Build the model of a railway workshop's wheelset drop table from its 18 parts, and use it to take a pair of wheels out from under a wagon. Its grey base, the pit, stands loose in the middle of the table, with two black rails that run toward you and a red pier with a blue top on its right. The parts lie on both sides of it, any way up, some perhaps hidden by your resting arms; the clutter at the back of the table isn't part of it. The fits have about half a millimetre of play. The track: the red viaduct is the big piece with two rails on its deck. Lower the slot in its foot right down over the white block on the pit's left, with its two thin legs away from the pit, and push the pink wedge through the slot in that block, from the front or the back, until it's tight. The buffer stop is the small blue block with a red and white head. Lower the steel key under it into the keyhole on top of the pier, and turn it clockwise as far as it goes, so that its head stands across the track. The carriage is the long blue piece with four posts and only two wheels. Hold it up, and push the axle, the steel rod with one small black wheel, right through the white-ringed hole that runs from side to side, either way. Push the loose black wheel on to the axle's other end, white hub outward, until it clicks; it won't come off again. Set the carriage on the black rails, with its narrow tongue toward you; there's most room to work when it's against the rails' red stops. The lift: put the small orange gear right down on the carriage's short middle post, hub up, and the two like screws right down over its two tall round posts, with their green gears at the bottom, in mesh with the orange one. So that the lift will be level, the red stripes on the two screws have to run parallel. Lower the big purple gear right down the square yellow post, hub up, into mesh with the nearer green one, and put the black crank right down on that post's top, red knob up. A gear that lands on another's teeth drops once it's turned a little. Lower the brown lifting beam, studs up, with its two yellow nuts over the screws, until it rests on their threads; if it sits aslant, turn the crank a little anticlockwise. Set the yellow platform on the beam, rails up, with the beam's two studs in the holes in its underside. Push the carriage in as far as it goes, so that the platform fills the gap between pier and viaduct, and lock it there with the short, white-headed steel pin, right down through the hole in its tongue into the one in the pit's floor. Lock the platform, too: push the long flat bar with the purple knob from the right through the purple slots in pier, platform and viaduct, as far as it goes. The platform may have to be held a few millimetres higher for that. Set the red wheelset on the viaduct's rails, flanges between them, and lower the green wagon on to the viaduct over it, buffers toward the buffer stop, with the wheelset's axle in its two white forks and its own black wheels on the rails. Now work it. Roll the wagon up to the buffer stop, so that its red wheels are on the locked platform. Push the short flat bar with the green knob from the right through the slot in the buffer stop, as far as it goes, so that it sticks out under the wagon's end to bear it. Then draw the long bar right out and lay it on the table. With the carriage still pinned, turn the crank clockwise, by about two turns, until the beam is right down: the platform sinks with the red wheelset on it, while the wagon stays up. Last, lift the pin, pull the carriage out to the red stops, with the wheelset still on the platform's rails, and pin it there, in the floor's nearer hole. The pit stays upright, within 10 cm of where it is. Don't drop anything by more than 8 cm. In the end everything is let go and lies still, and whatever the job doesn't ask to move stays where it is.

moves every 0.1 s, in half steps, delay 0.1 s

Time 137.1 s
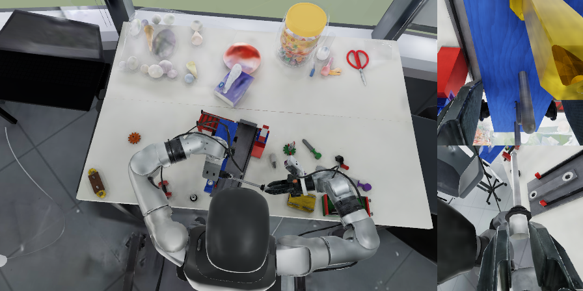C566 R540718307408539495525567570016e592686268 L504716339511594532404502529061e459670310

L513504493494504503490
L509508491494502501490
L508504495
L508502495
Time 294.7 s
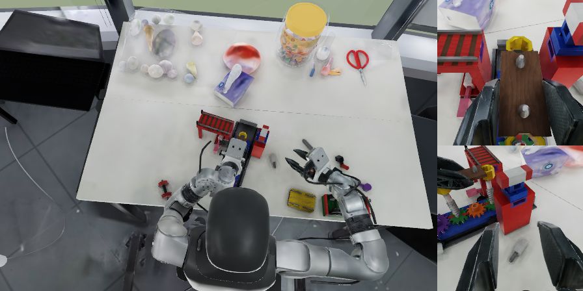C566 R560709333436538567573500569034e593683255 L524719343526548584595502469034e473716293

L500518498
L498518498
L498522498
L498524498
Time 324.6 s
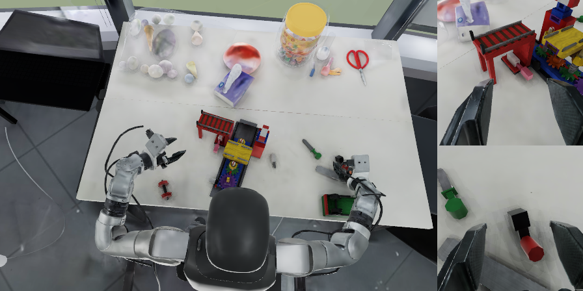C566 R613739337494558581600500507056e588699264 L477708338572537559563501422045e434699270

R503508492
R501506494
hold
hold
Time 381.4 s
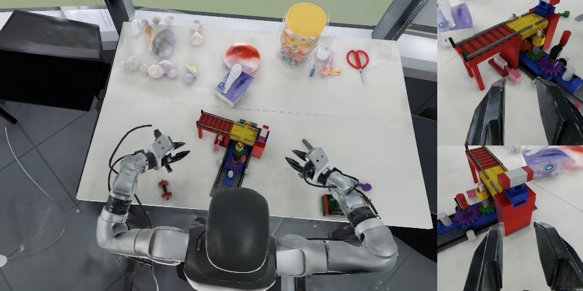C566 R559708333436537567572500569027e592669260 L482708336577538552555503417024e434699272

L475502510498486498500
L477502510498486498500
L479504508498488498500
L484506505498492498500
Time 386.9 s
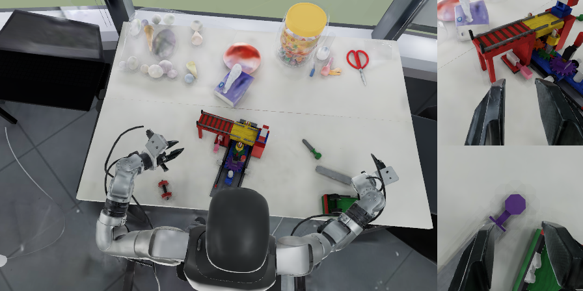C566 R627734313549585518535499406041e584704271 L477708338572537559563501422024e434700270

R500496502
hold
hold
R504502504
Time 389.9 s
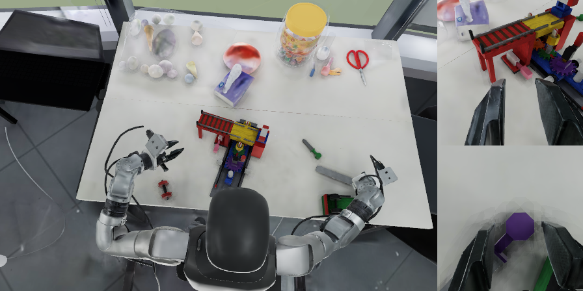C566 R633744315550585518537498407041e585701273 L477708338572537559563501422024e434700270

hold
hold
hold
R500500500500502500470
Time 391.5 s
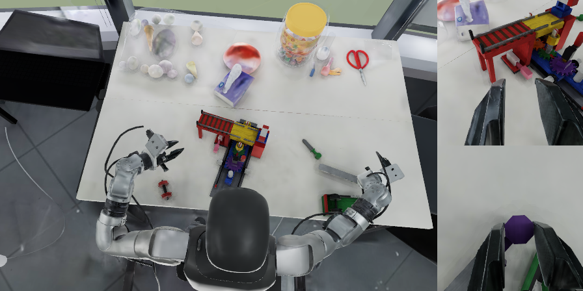C566 R633736314550585517536497407024e586699274 L477708338572537559563501422024e434700270

R500494504
R500496504
hold
hold
hold
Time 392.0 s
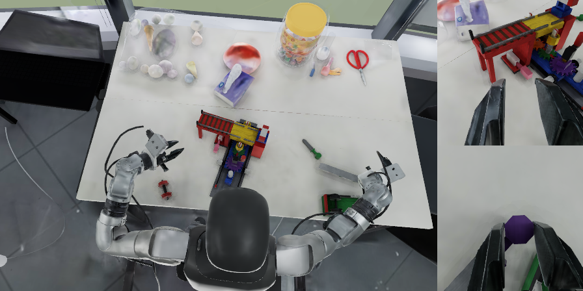C566 R634735315550585517536498407024e586698274 L477708338572537559563501422024e434700270

hold
R504488520505502493490
R508474541509504485490
R504464562512508479490
R496466567512508477490
R494466567512510475490
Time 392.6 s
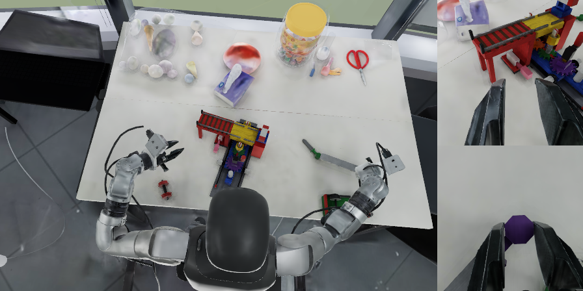C566 R634730323557579522534502406024e585698278 L477708338572537559563501422024e434700270

R473474553510512481490
R448486541507516487490
R435492532505514491490
R435498510502514498490
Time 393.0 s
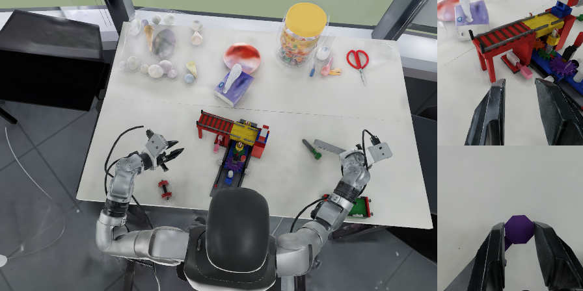C566 R627728333565573522528504404024e579701283 L477708338572537559563501422024e434700270

R433508494498512504490
R426518487497510510490
R449512491499506508490
R450514484497504508490
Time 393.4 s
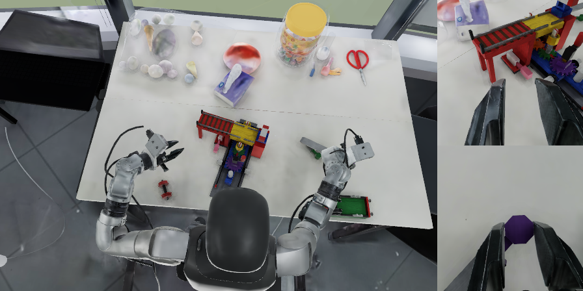C566 R615730332564575516521503402024e572708285 L477708338572537559563501422024e434700270

R441522475493506511490
R427532473491504515490e393532534
R459522470491506507490
R484514461490510503490
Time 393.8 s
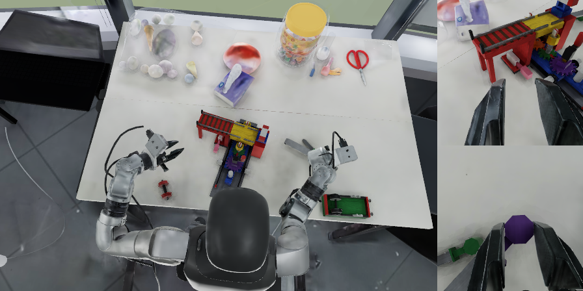C566 R603735330556582514519504402024e560713288 L477708338572537559563501422024e434700270

R474516476492504505490
R460520484493500507490
R471512487494500503490
R473510492494498503490
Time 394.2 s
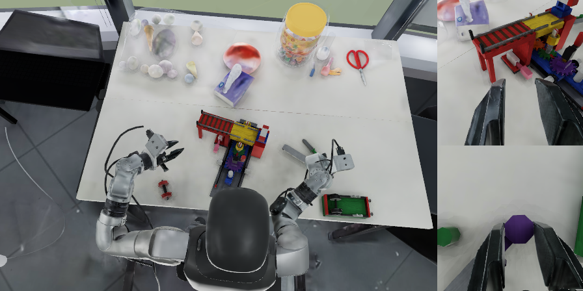C566 R599739325553585508514500401024e553714289 L477708338572537559563501422024e434700270

R478506496
R484508501
R488510503e476496506
R490514503e477496508
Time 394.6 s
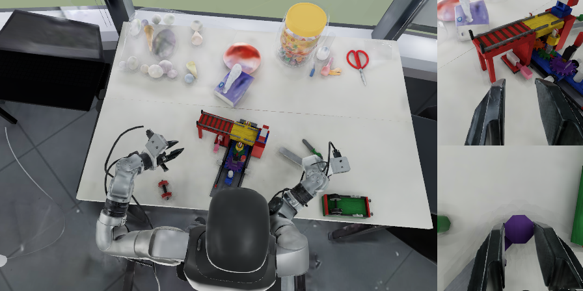C566 R596741323551586506514499401024e550715289 L477708338572537559563501422024e434700270

R490514503
R496510502
R493506507
R491504507e490496505
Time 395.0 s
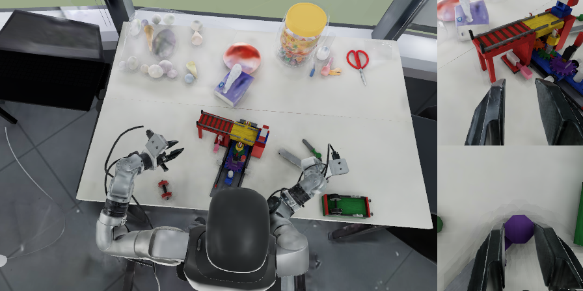C566 R596743322552586505513498401024e548715289 L477708338572537559563501422024e434700270

R489500509e491496507
R489498507
R491496509
R491496511
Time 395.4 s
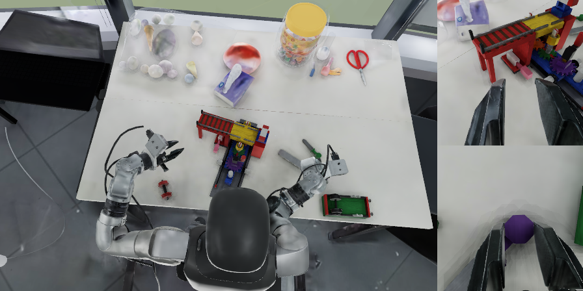C566 R596744322551586505513498401024e547715289 L477708338572537559563501422024e434700270

R493496509
R495496507
R496498504
hold
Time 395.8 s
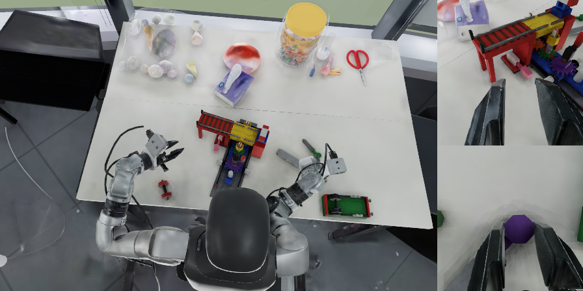C566 R595744323552585506515498401024e546715289 L477708338572537559563501422024e434700270

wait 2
R500502500
R498504502
R498506502
R500508500
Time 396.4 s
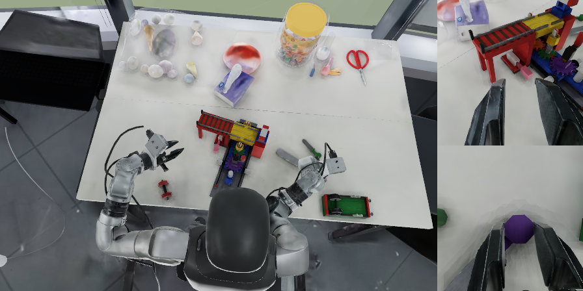C566 R595744324552585507515498401024e546714289 L477708338572537559563501422024e434700270

R500510498e491494507
R500510496e489494507
R503510492
R505506493
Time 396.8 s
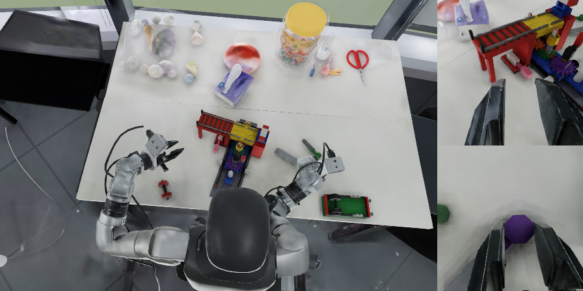C566 R594745324552585507516498401024e545714290 L477708338572537559563501422024e434700270

R502506496
R501506494
R501506494
R499506494
R500500500500500500490
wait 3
R500500500500500500514
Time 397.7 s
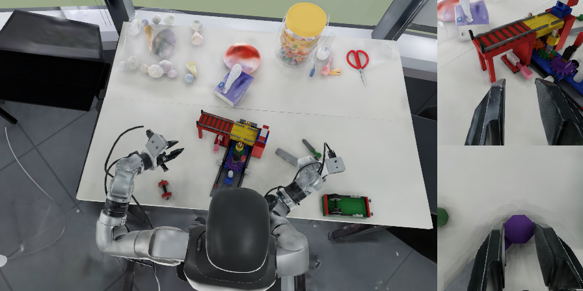C566 R595745324552585507516499401024e545714290 L477708338572537559563501422024e434700270

R500500500500500500513
R496496500500500500509
R494492499
R490482499
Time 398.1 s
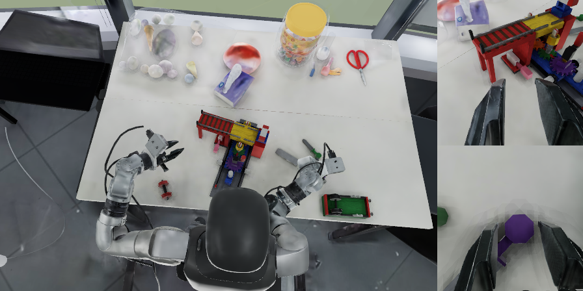C566 R595745324552585507516498401035e544713290 L477708338572537559563501422024e434700270

R486472499
R476460498e468476521
R470450497e462468524
R483466492
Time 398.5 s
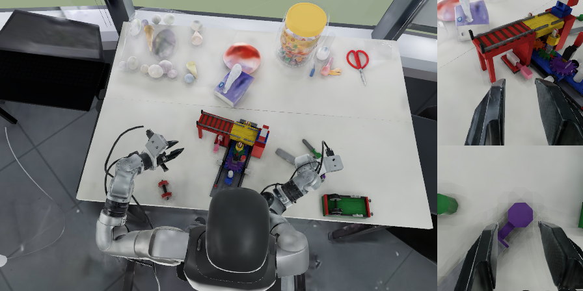C566 R591739325552585508516500401036e541712292 L477708338572537559563501422024e434700270

R499486490
R502496496
hold
hold
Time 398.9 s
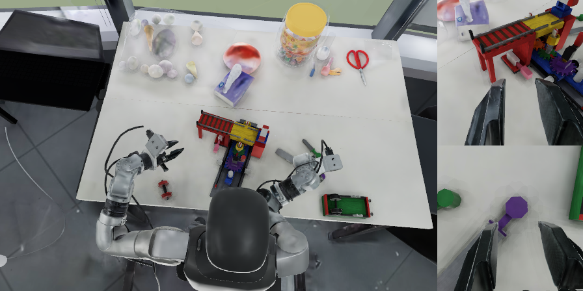C566 R589737323552585507516499401036e538709294 L477708338572537559563501422024e434700270

R500496502
R498496502
R498496502
hold
hold
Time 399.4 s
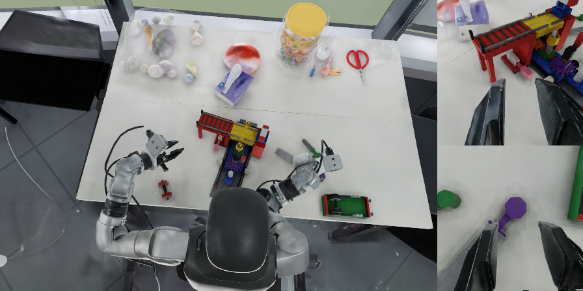C566 R590736323552585507515499401036e539709294 L477708338572537559563501422024e434700270

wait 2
R512488519500492500506
R525476534498484500506
R541462556496470502500
R548460566496462504500
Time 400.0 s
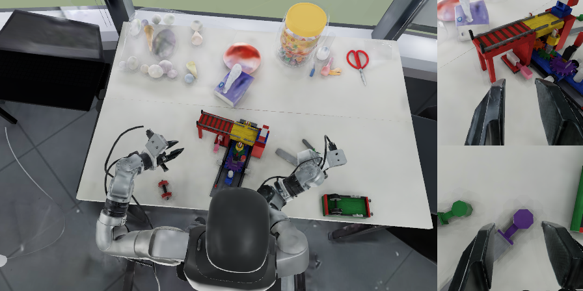C566 R593732327553584510521498402041e543706297 L477708338572537559563501422024e434700270

R545462570496454504500
R536468565494452505500
R527472558496450504500
R525474552497452506500
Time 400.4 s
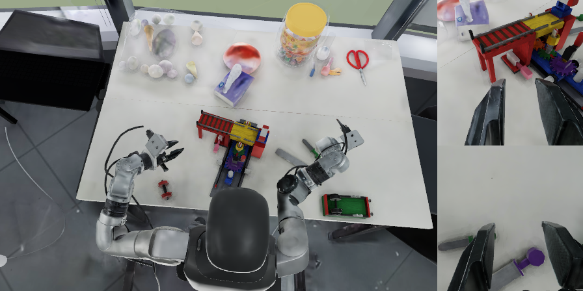C566 R604724338550584521543497410041e558697301 L477708338572537559563501422024e434700270

R516480545497452506500
R511484537497452506500
R505492528496452504500
R504494520498454504500
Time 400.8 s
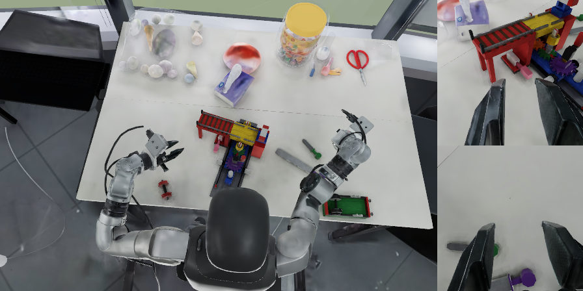C566 R609718345541585532567496426041e571687298 L477708338572537559563501422024e434700270

R497500510499454506500
R496504502499454506500
R491508493498454504500
R487510487498454504500
